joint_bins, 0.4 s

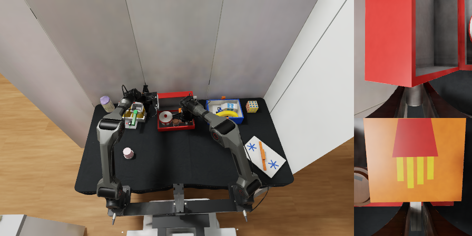R joints 34 131 -107 -7 64 33, 416 -54 79, 14 0 -99, 6 -100 1, 10. L joints -10 129 -102 -27 37 101, 551 151 124, 49 -36 -80, -86 -5 -50, 16. Camera -199 -4 1042, 55 1 -83, -3 -100 -3

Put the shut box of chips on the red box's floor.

128 128 128 128 128 128 0 128 128 128 128 128 128 0
